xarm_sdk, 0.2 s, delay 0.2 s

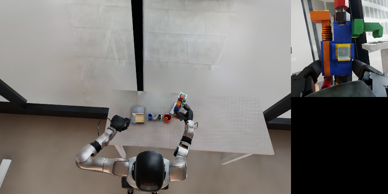R 417 -177 188, 47 84 25, 88 -44 -17, 52, tips -14 48 130, -15 109 127, -47 42 59. L 265 152 193, 12 -33 -94, 78 -55 29, 0, tips 3 81 120, 4 86 125, 45 42 56. Camera -99 14 1254, 48 3 -88, 6 -100 1
right.set_servo_cartesian([417.1, -177.0, 188.4, -33.2, -72.4, -84.8])
right.set_gripper_position(467)
right.move_thumb(-14.4, 48.3, 130.2)
right.move_index(-14.7, 109.2, 127.3)
right.move_middle(-47.4, 41.9, 59.1)
left.set_servo_cartesian([265.3, 151.9, 192.6, 162.5, 11.3, 51.5])
left.set_gripper_position(0)
left.move_thumb(2.7, 80.8, 119.8)
left.move_index(4.1, 86.4, 125.0)
left.move_middle(45.1, 41.8, 55.6)

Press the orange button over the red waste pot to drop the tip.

right.set_servo_cartesian([417.1, -177.0, 188.6, -33.1, -72.4, -84.9])
right.set_gripper_position(322)
right.move_thumb(-14.3, 48.6, 130.1)
right.move_index(-14.9, 109.7, 127.3)
left.set_servo_cartesian([257.4, 196.4, 177.4, 162.5, 17.8, 58.8])
left.move_thumb(2.7, 81.1, 119.6)
left.move_index(4.2, 86.7, 125.2)
left.move_middle(45.1, 41.8, 55.5)
